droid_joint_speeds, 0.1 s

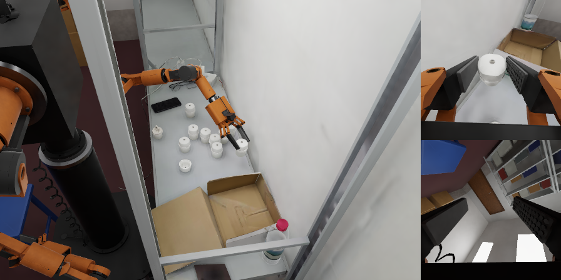R joints 73 -95 -68 -73 6 142 34, -199 -212 80, -90 44 -5, -40 -76 51, 73. L joints -105 -102 115 -90 -25 61 35, 604 12 162, 44 -70 -57, -85 -53 0, 46. Camera 331 -744 1008, 13 68 -72, 98 -18 1

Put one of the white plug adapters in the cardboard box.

[0.00, 0.00, 0.00, 0.00, 0.00, 0.00, 0.00, 0.00, -0.05, -0.21, 0.62, 0.17, 0.63, -0.28, -0.77, 0.58]
